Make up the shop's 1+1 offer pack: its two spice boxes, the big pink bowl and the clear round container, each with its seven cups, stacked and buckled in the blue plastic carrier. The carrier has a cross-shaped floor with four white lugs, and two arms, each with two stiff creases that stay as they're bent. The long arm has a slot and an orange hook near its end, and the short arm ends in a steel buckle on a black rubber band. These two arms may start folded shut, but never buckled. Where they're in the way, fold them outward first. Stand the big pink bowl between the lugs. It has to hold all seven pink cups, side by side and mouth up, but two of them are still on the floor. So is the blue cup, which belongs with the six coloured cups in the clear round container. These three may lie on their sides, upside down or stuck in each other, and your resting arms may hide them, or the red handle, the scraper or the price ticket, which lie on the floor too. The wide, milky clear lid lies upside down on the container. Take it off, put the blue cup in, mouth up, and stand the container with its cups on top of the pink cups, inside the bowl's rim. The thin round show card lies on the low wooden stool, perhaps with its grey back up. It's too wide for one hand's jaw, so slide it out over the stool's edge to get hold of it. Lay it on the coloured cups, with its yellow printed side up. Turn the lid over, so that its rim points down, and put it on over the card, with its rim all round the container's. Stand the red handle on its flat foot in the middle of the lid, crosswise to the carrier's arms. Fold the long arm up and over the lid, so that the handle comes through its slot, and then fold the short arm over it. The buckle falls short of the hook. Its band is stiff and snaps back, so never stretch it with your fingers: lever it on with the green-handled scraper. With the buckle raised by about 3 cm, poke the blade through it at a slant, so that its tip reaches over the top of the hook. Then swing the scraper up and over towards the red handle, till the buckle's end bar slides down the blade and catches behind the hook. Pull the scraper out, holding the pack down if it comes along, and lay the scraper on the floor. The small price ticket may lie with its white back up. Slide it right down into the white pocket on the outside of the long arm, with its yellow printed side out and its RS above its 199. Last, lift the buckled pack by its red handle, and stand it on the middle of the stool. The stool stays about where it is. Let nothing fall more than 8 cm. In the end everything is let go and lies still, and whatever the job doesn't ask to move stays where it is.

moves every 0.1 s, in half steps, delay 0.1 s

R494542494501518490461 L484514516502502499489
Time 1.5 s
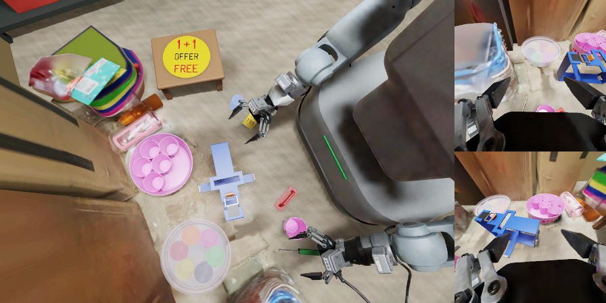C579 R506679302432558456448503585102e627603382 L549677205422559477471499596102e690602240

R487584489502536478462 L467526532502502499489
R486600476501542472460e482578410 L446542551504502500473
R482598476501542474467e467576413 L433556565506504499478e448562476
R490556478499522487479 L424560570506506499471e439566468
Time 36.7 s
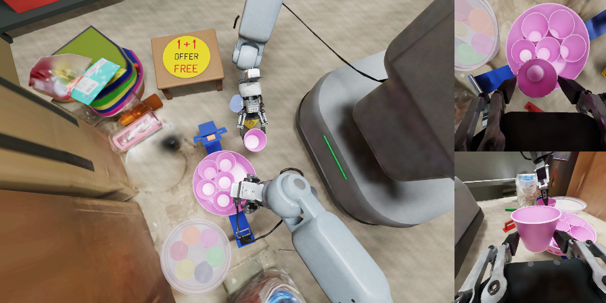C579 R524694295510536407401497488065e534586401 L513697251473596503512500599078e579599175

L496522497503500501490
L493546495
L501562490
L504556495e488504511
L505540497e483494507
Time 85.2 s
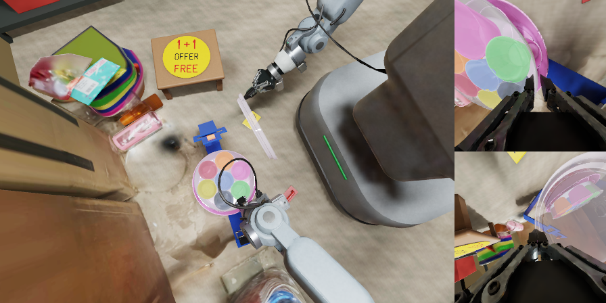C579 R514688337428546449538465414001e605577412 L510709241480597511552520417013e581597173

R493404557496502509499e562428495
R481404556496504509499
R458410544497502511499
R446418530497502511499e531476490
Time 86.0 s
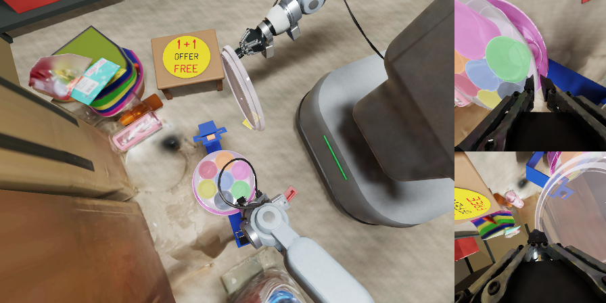C579 R496655352420533449539464415001e613564412 L511709241481598510552519417013e581597172

R388462480493502513499 L495434498507496501500
R388474476495502512499e439566506 L485418502512490500500
R392492466494502510499 L449416510527474499511
R391498460495502512499 L420420524542462497511
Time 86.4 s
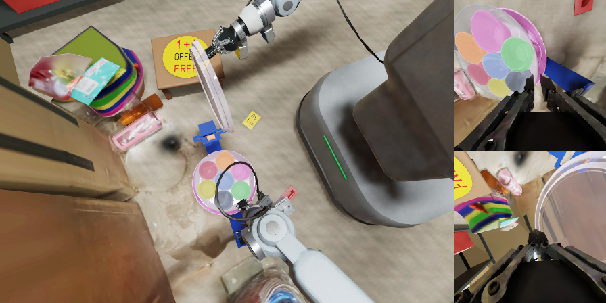C579 R474649348417525450540464416001e602574414 L510697241482597517558524422015e584593169

R397508459494502510499 L399424513544458496516
R404512460494502510499 L400426510544456493511
R411518460496502509499 L401428512544456493514e501520513
R415520458496502509499 L406430516544456493509e499526519
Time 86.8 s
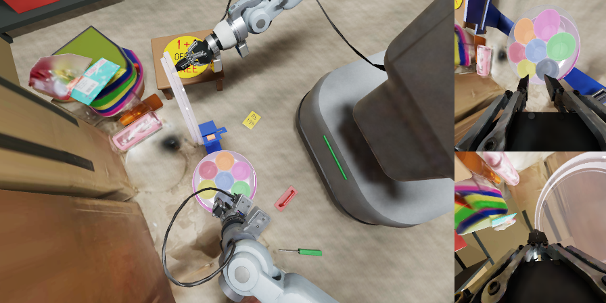C579 R455652339415517450541463417001e588590411 L493681246478588542579541455033e584593169

R415532451496504509499 L409432517544456493511
R417546446496504509499 L406430516544456493508
R425560439494504510499 L408430515544456493510
R430568436492504511499 L408430515544456493507
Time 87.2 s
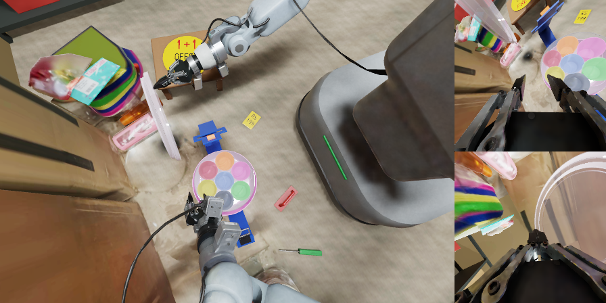C579 R439660329413510451542463417001e576607400 L474666251467572561590544497046e583598173

R436576435493502508499 L411430518544458493508
R438578438496504509499 L411430518546458493506
R450560455497504506499 L432448513536468494506
R463546466497502504499 L451464507523476496500
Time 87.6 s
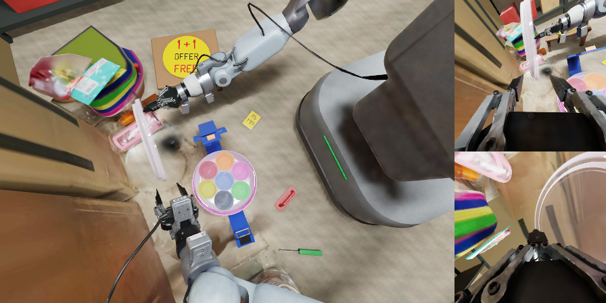C579 R427674315412502452544462418001e566623381 L457652255451553569587534536055e581604178

R476520490 L474482503511488499500
R490506499e497508483 L492494502e501510511
R497498504e505504493 Le501508506
R497496504
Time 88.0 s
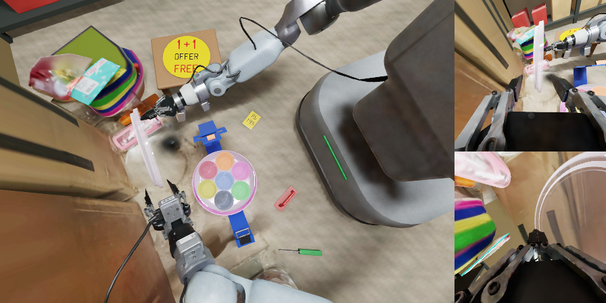C579 R424679312412501453544463418001e561627373 L453649256446549569584530545057e581606181

hold
hold
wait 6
L486508517
L474518535499500498500
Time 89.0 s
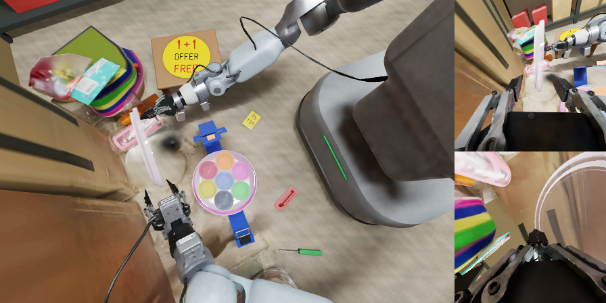C579 R424678313412500453544463418001e562627373 L452649256446549569584530545057e580607182

L472520541
L474520528
L485514511
L488512511
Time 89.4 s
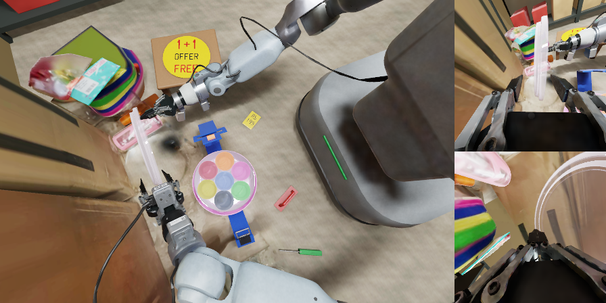C579 R424678313412500453544463418001e562627373 L447653263447549569585529545057e575608187

L484512513
L486512519
L491506509
L492504507
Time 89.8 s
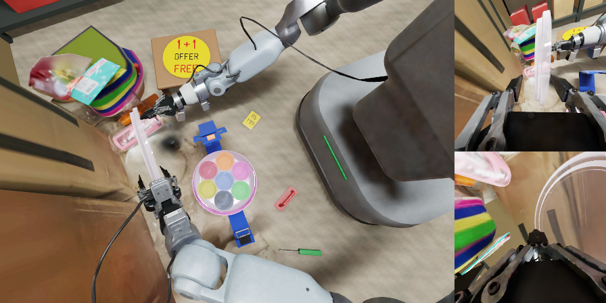C579 R424678313412500453544463418001e562627373 L445655266447549569584529545057e572608190

L491504508
L491506509
L491506509
L491506508
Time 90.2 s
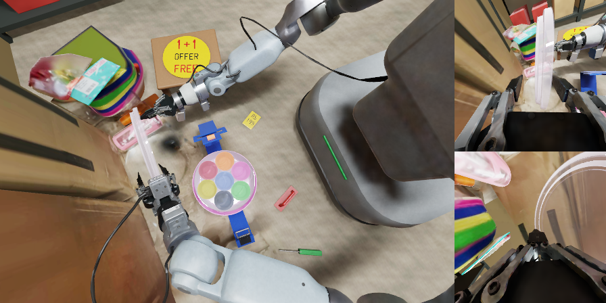C579 R424678313412500453544463418001e562627373 L443657268447549569584529545057e570608192

L493504508e487490501
L495502503500502500460e491488496
L499500498500502500460
L498498497500500500460
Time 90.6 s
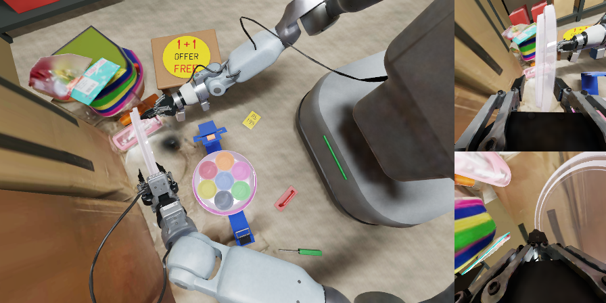C579 R424678313412500453544463418001e562627373 L442657269447549569585529545037e569607193

L500498500500500500473
L500498500500500500485
L500498500500500500485
L500498500500500500485
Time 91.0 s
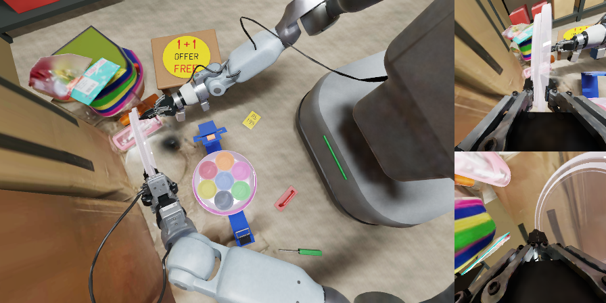C579 R424678312412500453544463418001e562627373 L442657269447549569585529545016e569607193

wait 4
R499500503500500500519
R499500503500500500519
R500500500500500500515
R501498497500500500505
hold
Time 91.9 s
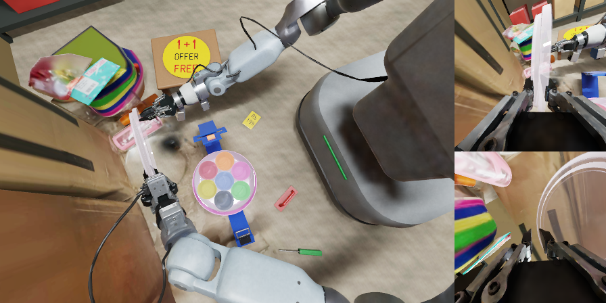C579 R424678313412501453543463418018e562627373 L442657269447549569585529545015e569607192

hold
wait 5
R519500510
R539500520
R535512554496510481500 L521500484495500507490
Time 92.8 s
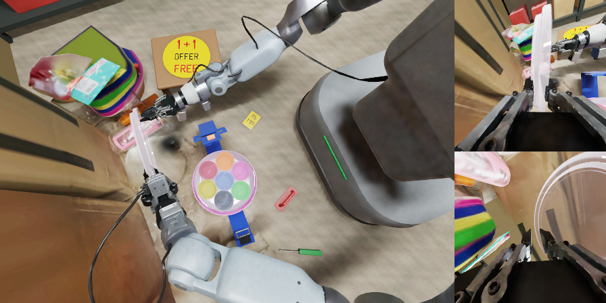C579 R426678313412500453544463418019e564626375 L442657269447550569585529545015e570607191

R522518580493522463500 L541500466492500514490
R509510589493526456494e550470552 L571504442488498523490
R505508587493528451494 L589502434486498528490
R499506592491530450492 L604502435484500529490
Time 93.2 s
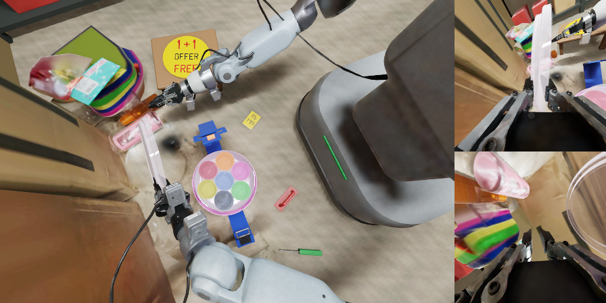C579 R430683329409525467517450415016e572622384 L452657260440547565580543543015e582609183

R498504591491528450495 L601498439484502529490
R496508592492530449495 L600498437484502529490
R493506593493530451500 L598502434484500529490
R492504592492530452500 L600504433486498528490
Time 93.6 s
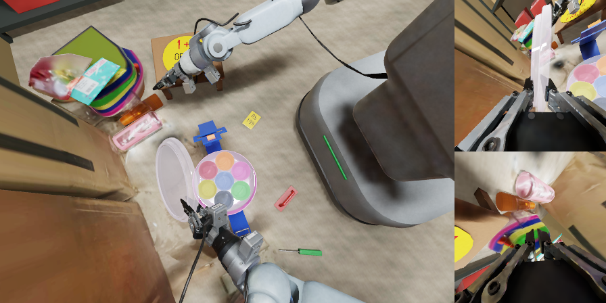C579 R431688348421559483477446419008e572617390 L472657245430540559567565536015e607606170

R487504596492530449500e436488504 L600502433485498527490
R487508599492530449500e417486498 L599502431483500528490
R486508602493532451500 L596502430484500529490e599458484
R489514600492532449500 L597506427483498528490e591458490
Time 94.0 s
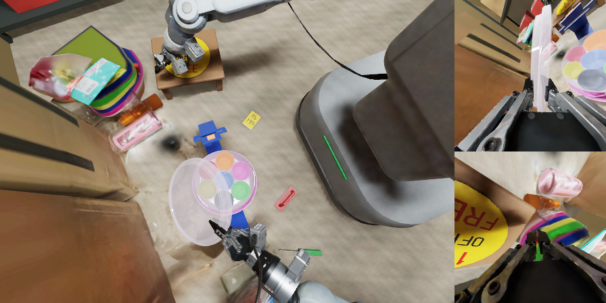C579 R431691367447585493442458430006e559615389 L491657231422530555551582527015e628597163

R490514597491532448500 L597506427485498527490
R488510578494526460493e394458483 L596504426485498527490
R491508553496520472493e417456491 L596510421483496528490
R501510531500510484500 L598514420483496528490
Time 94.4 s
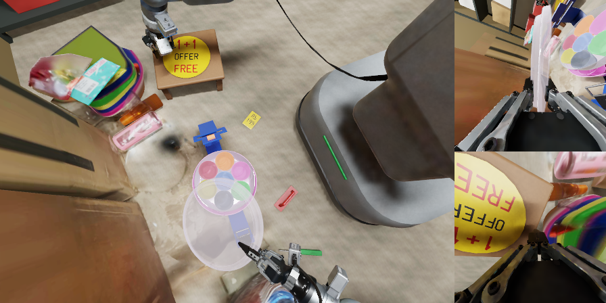C579 R430694383476597496419478445001e539610385 L511656217416517552530594517015e643588161

R501506511 L598514420482498526490
L598514418482498526490
Re499486514 L597514416481496527490
Re498484517 L576516435485496518490
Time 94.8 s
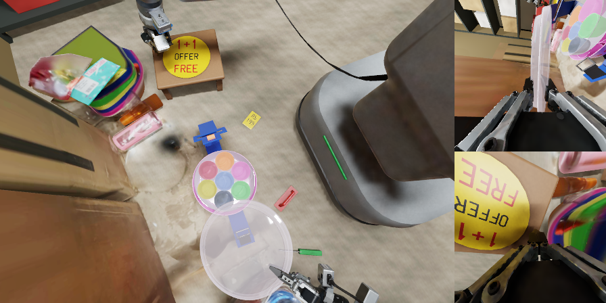C579 R430694386480598496417481448000e534607385 L530656203413504550508599506015e649581160

R500500504 L555514451490498510490
L526504472495500507490
L510506485e507504505
L502500495
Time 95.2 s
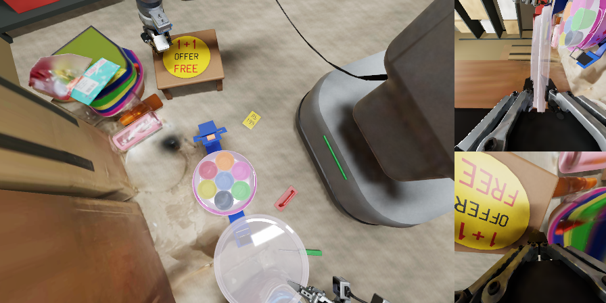C579 R430694386480598497417481448000e534606386 L540657195413500549500600501015e651580161

L500500496
hold
hold
hold
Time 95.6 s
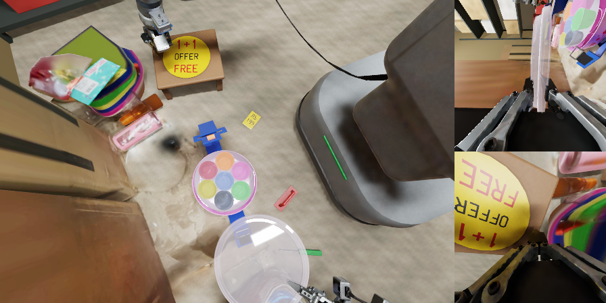C579 R430695386480598497417481448000e534606386 L540657195413500549500600501015e652580161

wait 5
R499526503
R500552504
R506552499
R507534496
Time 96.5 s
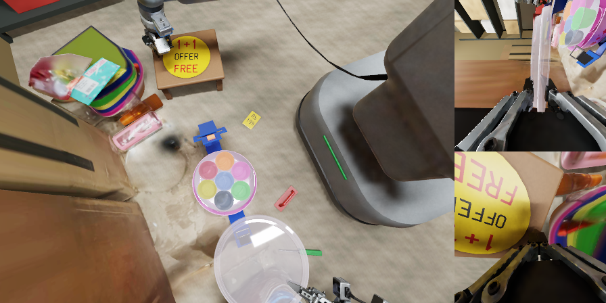C579 R430700387480598497417481448000e533606385 L540657195413500549500600501015e652580161

R512512500e508492514
R522506502e520490528
R539504513
R548504508
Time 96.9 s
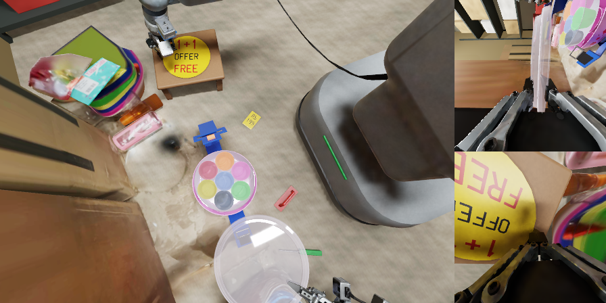C579 R432702387480598496416481448000e535605387 L540657195413500549500600501015e652580161

R556504510
R561504512
R541504507
R535506506e526484527
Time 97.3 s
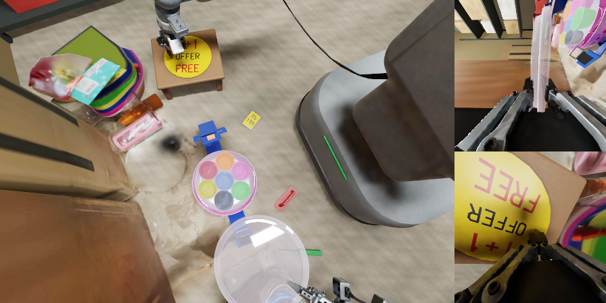C579 R441702389480598496417481448000e544604394 L540657195413500549500600501015e652580161

R538504506e528480530
R541504512
R527506503
R522504502
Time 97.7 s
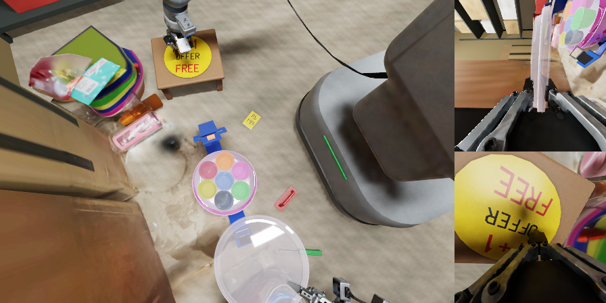C579 R447702390480598496417481448000e548601399 L540657195413500549500600501015e652580161

R523504503
R523504503
R523504503
R522504502
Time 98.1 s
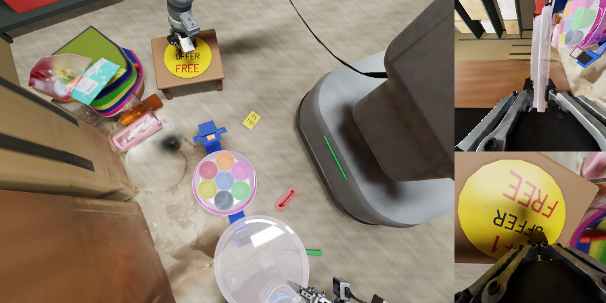C579 R450702390480598496417481448000e551600401 L540657195413500549500600501015e652580161

R521504504
R518504504
R513504502
R509504500
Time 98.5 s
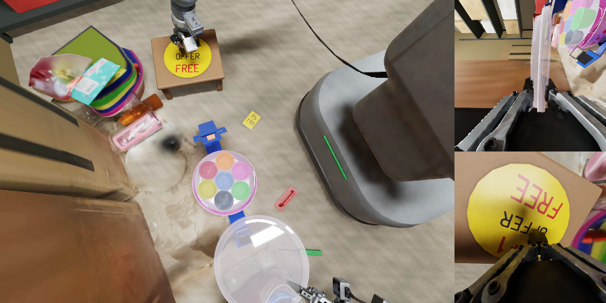C579 R453702391480598496417481448000e553599402 L540657195413500549500600501015e652580161

R507504501
R507504501
R505504502
R505504502
R505504502
R504504500
R504504500
R504504500
R504504500
R504504500
R503504501
R503504501
R504504500
R503504501
R503504501
R502490499
R500476500
R471464493498510501500
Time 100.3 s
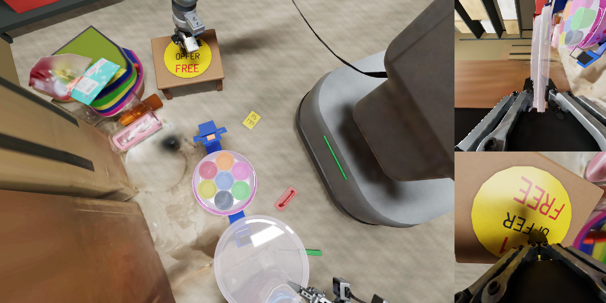C579 R455702391481598497417482448000e553599402 L540657195413500549500600501015e652580161

R437454489495522503500
R405462478490536503500
R389476473489544501500
R403480474490536503500
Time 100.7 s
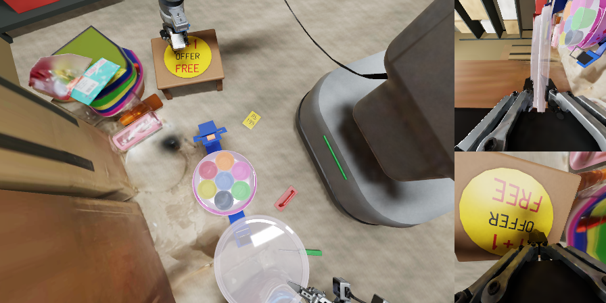C579 R443697389482598497408482466000e546601397 L540657195413500549500600501015e652580161

R426480482493526504500
R462488494497514502500
R483492494
R493494499
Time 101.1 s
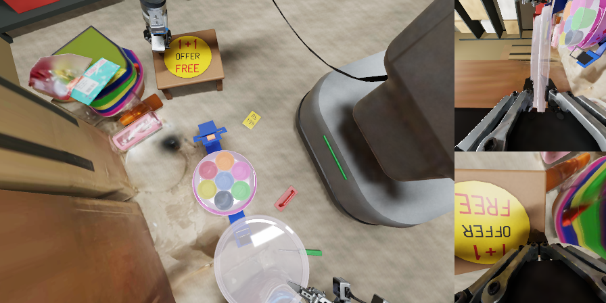C579 R432695387480598496404480481000e536604389 L540657195413500549500600501015e652580161

R492492498
R492492498
R495494498
R495496498
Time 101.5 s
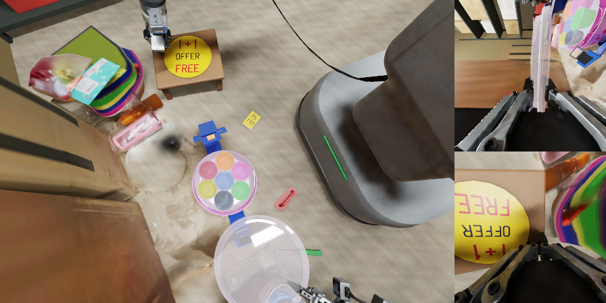C579 R432695387480598496404480481000e536604389 L540657195413500549500600501015e652580161

R496496500
hold
hold
hold
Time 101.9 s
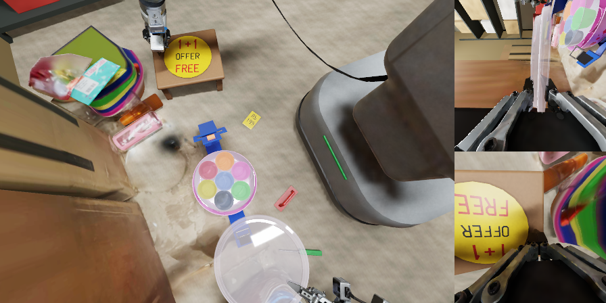C579 R432694386480598496404479481000e536605389 L540657195413500549500600501015e652580161

R498528501
R497554499
R504552495
R504532495
R508512502
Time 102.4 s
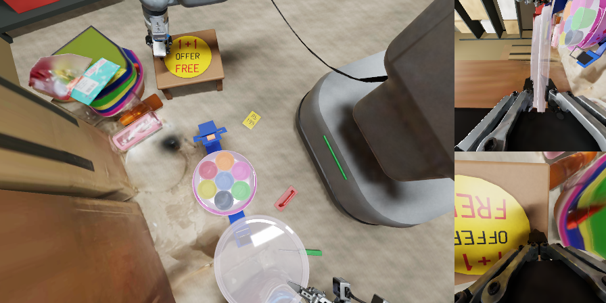C579 R431702386480598496404479481000e535606386 L540657195413500549500600501015e652580161

R519506501
R533502507
R543500511
R551502513
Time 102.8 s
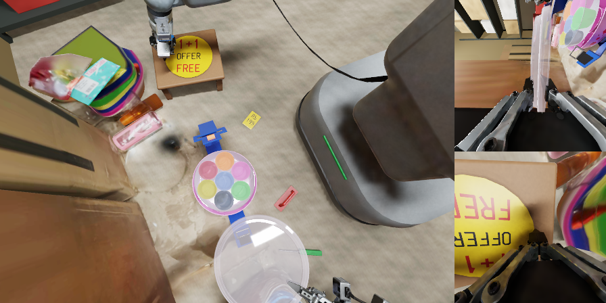C579 R435703387479598496404479482000e539607389 L540657195413500549500600501015e652580161

R555502513
R550500511
R542500509
R533500507
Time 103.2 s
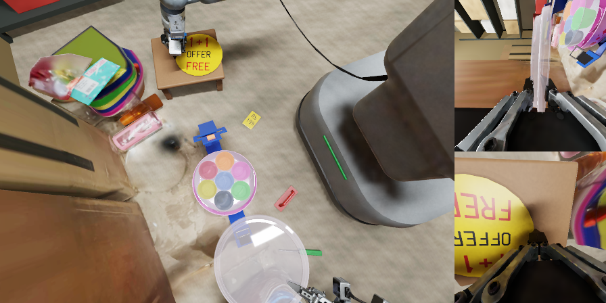C579 R445703389480598496404479482000e548606395 L540657195413500549500600501015e652580161

R519500505
R514500504
R514498504
R516500505
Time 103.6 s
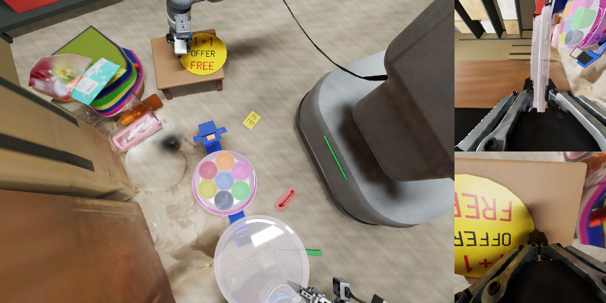C579 R450703390480598496404479481000e552605397 L540657195413500549500600501015e652580161

R516500505
R515500503
R515500506
R512500505e507488512
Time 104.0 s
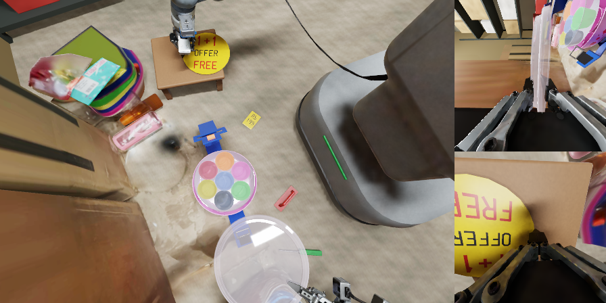C579 R453703390480598496404479481000e555604399 L540657195413500549500600501015e652580161

R506500503e503490510
R503500501
hold
hold
